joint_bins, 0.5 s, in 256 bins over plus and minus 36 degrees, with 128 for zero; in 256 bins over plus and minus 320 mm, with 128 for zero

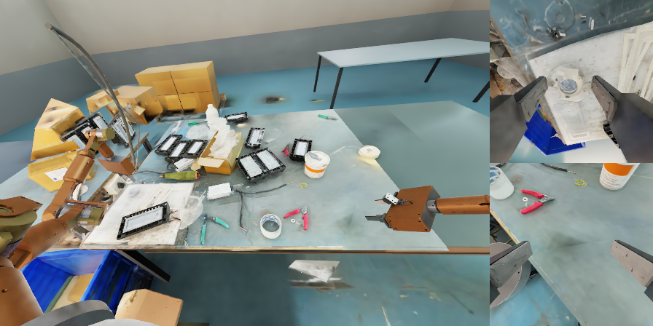R joints 137 -70 -79 -96 55 98 -37, 654 -279 135, 31 56 -77, 87 -49 -1, 84. L joints 44 47 -109 -61 -34 107 16, 587 862 106, 1 0 -100, 0 -100 0, 45. Base. Head 19 43. Camera 206 15 705, 69 29 -66, 30 -95 -10

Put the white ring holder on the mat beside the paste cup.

128 128 128 128 128 128 128 254 175 155 106 53 126 148 100 103 128 128 128 128 128
